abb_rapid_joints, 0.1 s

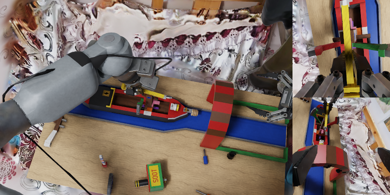R joints 34 4 -59 106 51 -6 -51, 492 -212 470, 47 73 -50, 86 -25 43, 86. L joints -38 -56 75 -83 -26 29 63, 570 86 292, 15 -19 -97, -96 22 -19, 10. Camera 106 59 1290, 40 1 -92, 3 -100 0
T_ROB_R: MoveAbsJ [33.8,3.6,-59.3,106.1,51.3,-5.5,-50.6], vmax, fine, tool0;
T_ROB_R: g_MoveTo 86.1;
T_ROB_L: MoveAbsJ [-38.4,-55.6,74.6,-83.1,-26.2,29.2,63.2], vmax, fine, tool0;
T_ROB_L: g_MoveTo 9.8;

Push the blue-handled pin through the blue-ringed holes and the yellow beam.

T_ROB_R: g_MoveTo 86.6;
T_ROB_L: MoveAbsJ [-38.4,-58.1,75.2,-78.8,-27.3,29.2,66.7], vmax, fine, tool0;
T_ROB_L: g_MoveTo 0.0;
